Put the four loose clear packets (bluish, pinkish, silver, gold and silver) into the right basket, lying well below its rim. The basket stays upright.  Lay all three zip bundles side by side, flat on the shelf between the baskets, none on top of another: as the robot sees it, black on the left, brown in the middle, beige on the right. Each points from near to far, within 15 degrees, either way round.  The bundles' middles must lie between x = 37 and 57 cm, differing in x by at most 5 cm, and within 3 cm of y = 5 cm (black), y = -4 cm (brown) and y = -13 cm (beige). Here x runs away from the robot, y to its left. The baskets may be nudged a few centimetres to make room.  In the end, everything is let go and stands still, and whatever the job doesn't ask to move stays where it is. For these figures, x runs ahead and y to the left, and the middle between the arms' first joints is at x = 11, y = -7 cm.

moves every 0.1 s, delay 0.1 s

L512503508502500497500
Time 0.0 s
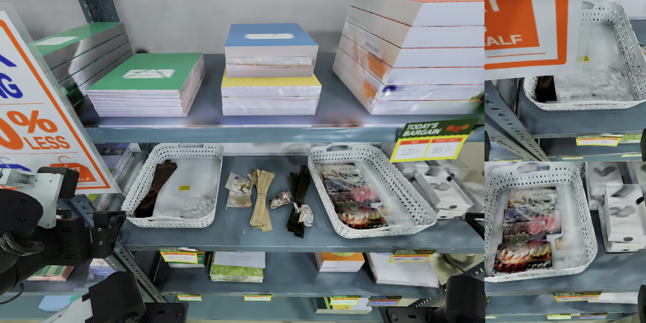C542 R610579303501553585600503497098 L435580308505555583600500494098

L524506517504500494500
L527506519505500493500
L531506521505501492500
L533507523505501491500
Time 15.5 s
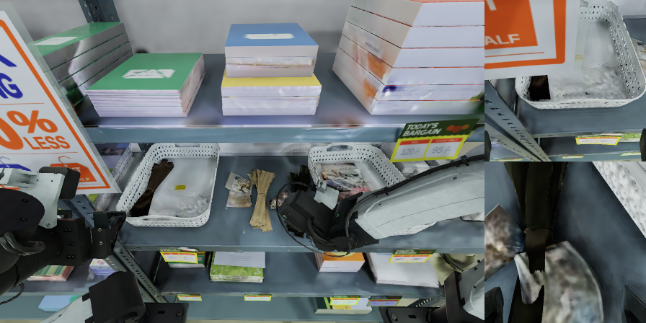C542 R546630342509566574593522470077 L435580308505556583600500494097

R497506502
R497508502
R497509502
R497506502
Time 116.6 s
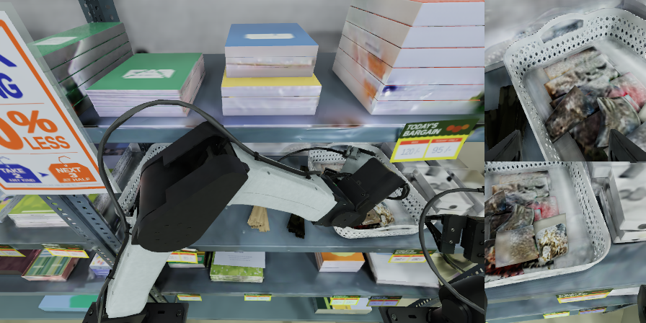C542 R604591309511557581599498488098 L564603348535545582590508457057

L462516505492494495500
L468519505492495495500
L478525505492496496500
L488525505493497496500
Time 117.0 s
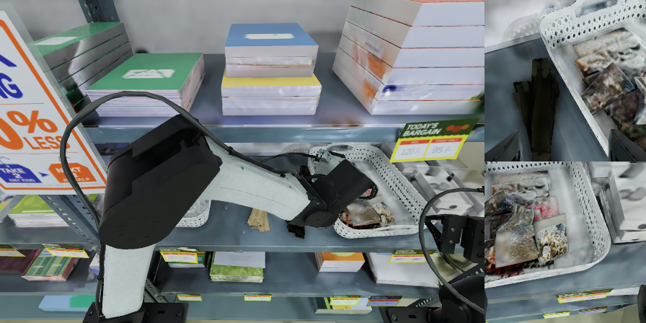C542 R604591309511557581599498488098 L551609349529552581593505463057

L493524505494498496500
L494524505495498496500
L496524504496498497500
L497523504496498498500
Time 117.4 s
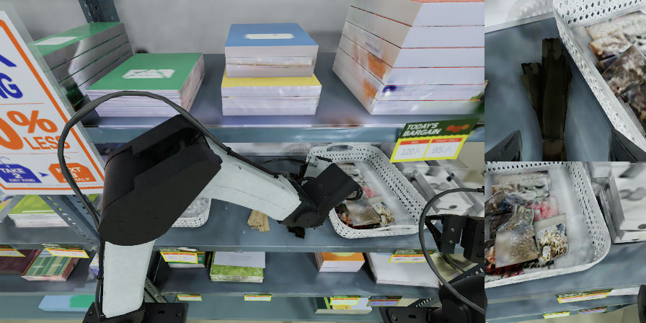C542 R604591309511557581599498488098 L547615350527556578594502465057

L499522504497499499500
L498524504497499500500
L497526503497499501500
L497527503497499502500
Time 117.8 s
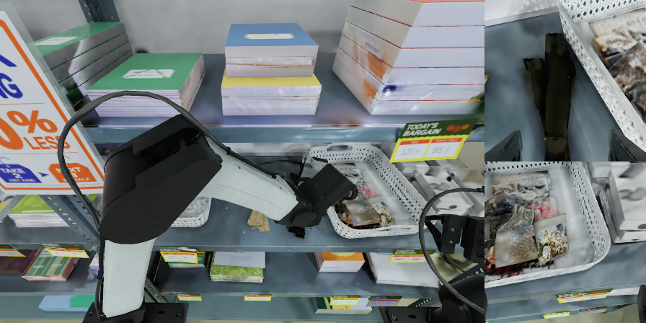C542 R604591309511557581599498488098 L546616351528557578594500466057

L497528503497499502500
L497527503497499502500
L497524503497499502500
L498521502498499501500
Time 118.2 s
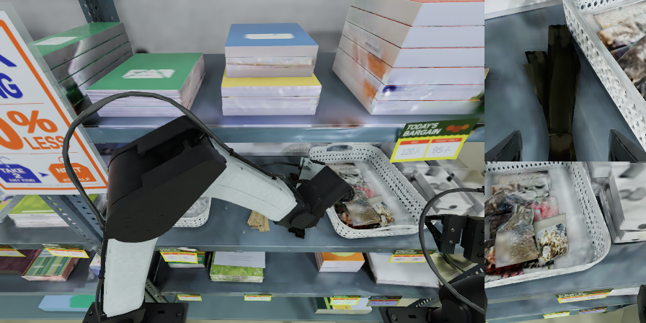C542 R604591309511557581599498488098 L545619351527558577594501467057

L499520502
L499519502
L500518502
L500518502
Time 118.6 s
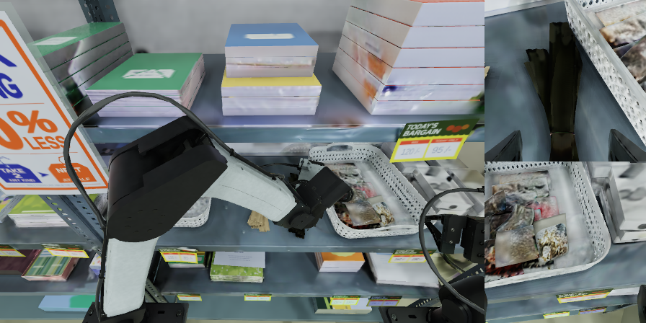C542 R604591309511557581599498488098 L544620351526558577594501467057

L500516502
L500510501
L501503501
hold
